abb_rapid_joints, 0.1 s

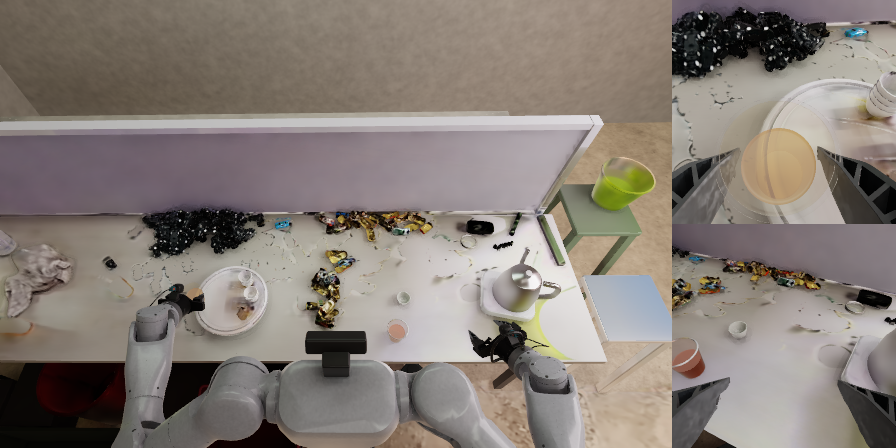R joints 6 50 -32 -119 50 7 34, 249 -417 205, 76 27 -59, 35 -94 2, 82. L joints 125 -40 -120 -99 -42 37 -21, 384 479 130, 70 -6 -71, -8 -100 0, 59. Camera -171 -14 1333, 57 2 -82, 1 -100 -2
T_ROB_R: MoveAbsJ [6.0,50.3,-31.7,-118.7,50.0,7.5,34.3], vmax, fine, tool0;
T_ROB_R: g_MoveTo 82.1;
T_ROB_L: MoveAbsJ [124.5,-39.8,-120.0,-98.5,-41.9,37.3,-21.2], vmax, fine, tool0;
T_ROB_L: g_MoveTo 58.8;

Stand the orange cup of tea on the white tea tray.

T_ROB_L: MoveAbsJ [116.9,-36.0,-111.7,-95.3,-42.1,36.5,-21.5], vmax, fine, tool0;
T_ROB_L: g_MoveTo 56.5;
